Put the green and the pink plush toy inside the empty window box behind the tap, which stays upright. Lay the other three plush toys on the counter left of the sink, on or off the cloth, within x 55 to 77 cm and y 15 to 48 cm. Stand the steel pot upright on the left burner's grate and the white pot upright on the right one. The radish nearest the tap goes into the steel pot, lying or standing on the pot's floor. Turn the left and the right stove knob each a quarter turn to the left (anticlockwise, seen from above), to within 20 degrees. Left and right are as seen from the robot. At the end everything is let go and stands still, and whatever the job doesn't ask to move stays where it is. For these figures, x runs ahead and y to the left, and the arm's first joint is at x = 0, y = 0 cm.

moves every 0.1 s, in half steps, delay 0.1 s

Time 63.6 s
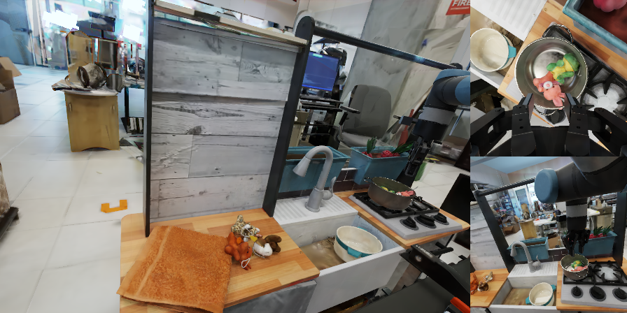C521 R652557418494600492555510583040

R505504499
R505504499496498500500
R505504499
R504502500
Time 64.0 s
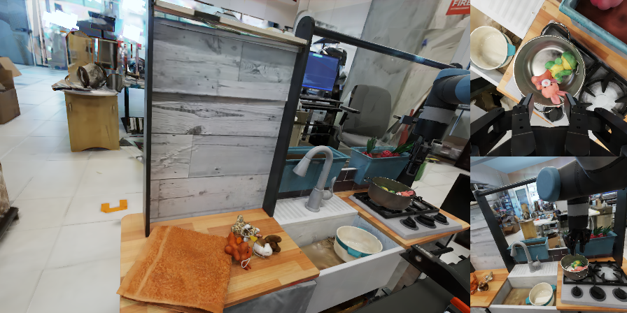C521 R653557418495599491554511583040

R503504499
R503504499498498499500
R504504498
R505504499496498500500
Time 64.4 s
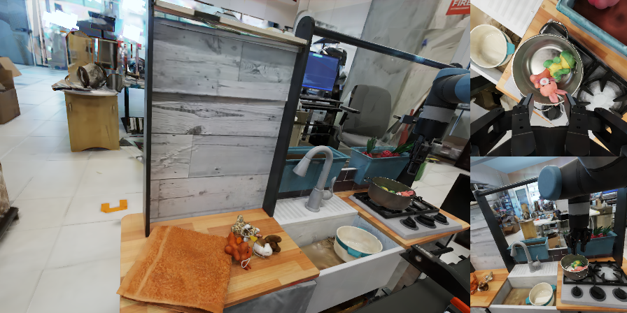C521 R654556419496599491554510584040

R503504499
R503504499
R504504498498498499500
R504504498
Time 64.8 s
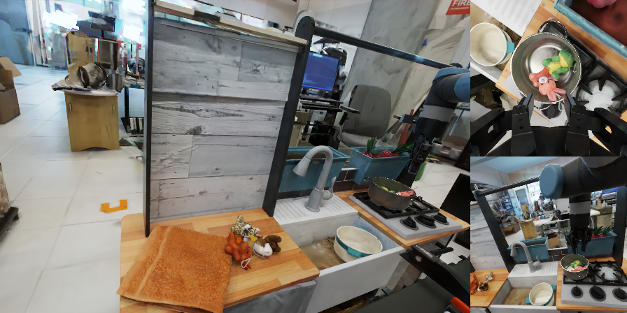C521 R655556419496599490553511584040

R505504499496498500500
R503502499
R503504499
R499506497
